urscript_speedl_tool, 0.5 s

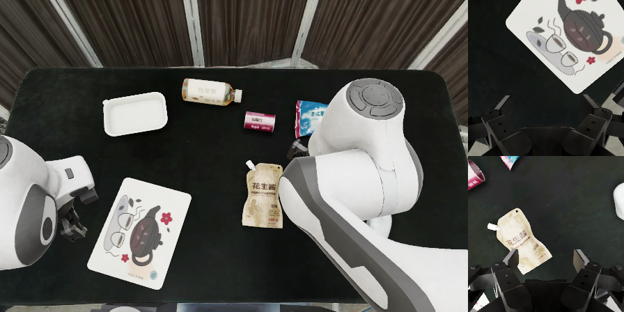R 178 658 213, 1 100 1, 81 0 -59, 70. L -355 699 136, -10 99 -3, 50 2 -87, 85. Camera 872, 1 93 37, 100 -1 0

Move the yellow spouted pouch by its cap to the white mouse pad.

speedl(in_tool([-0.009, -0.057, 0.080, 0.00, -0.01, -0.68]), a=5) # right
rq_move(62) # right
speedl(in_tool([-0.075, -0.002, 0.118, -0.12, -0.11, -0.38]), a=5) # left
rq_move(0) # left
